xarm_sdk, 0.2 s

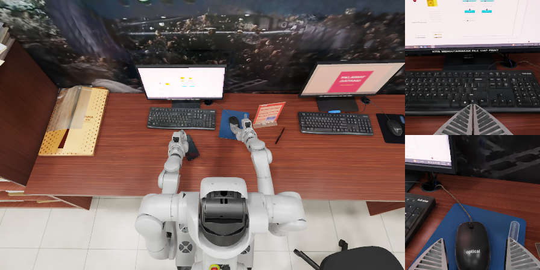R 586 -137 77, 78 18 -60, 22 -98 0, 78. L 490 195 142, 86 -3 -51, -3 -100 -1, 0. Camera -140 40 1302, 47 3 -88, 2 -100 -2
right.set_servo_cartesian([586.3, -137.4, 76.7, 179.7, -53.5, 13.0])
right.set_gripper_position(554)
left.set_servo_cartesian([490.3, 194.6, 141.8, -179.4, -59.5, -2.5])
left.set_gripper_position(0)

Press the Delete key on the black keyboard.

right.set_servo_cartesian([570.2, -142.2, 81.1, 179.8, -53.7, 12.9])
right.set_gripper_position(570)
left.set_servo_cartesian([510.7, 187.9, 135.7, -178.9, -58.9, -2.8])
